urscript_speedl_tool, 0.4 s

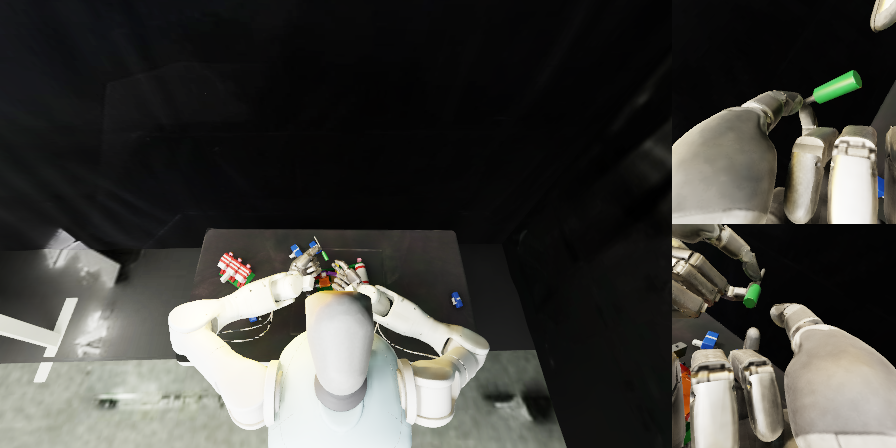R 14 1157 559, -65 -29 70, 36 -93 -5, 23, tips -36 -79 201, -32 -107 200, -18 -76 102, 2 -77 94, 20 -85 82. L -46 1133 617, 77 -27 58, 4 92 38, 2, tips -39 94 189, -40 103 189, -20 77 100, 0 79 94, 18 86 83. Camera 1366, 1 84 54, 100 -1 0

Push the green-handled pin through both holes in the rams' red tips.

speedl(in_tool([0.000, 0.000, 0.000, 0.00, 0.00, 0.00]), a=5) # right
rq_move(186) # right
set_thumb([0.000, 0.000, 0.000]) # right
set_index([0.000, 0.000, 0.000]) # right
set_middle([0.000, 0.000, 0.000]) # right
set_ring([0.000, 0.000, 0.000]) # right
set_little([0.000, 0.000, 0.000]) # right
speedl(in_tool([0.003, 0.008, 0.013, -0.03, -0.10, -0.12]), a=5) # left
rq_move(255) # left
set_thumb([0.000, 0.000, 0.000]) # left
set_index([0.000, 0.000, 0.000]) # left
set_middle([0.000, 0.000, 0.000]) # left
set_ring([0.000, 0.000, 0.000]) # left
set_little([0.000, 0.000, 0.000]) # left
